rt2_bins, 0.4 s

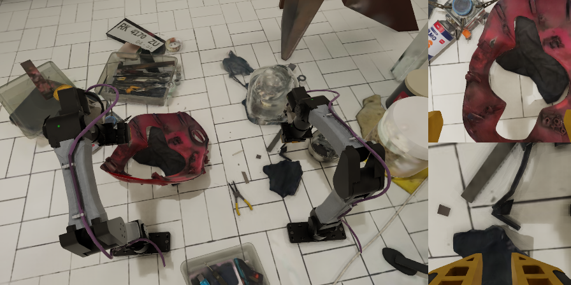R 318 -256 131, 11 4 -99, 0 -100 -4, 19. L 274 359 310, 46 1 -89, 3 -100 0, 93. Camera -164 49 984, 50 -2 -87, -7 -100 -2

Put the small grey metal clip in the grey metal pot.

0 132 173 120 129 135 102 206 128 128 128 128 128 128 0
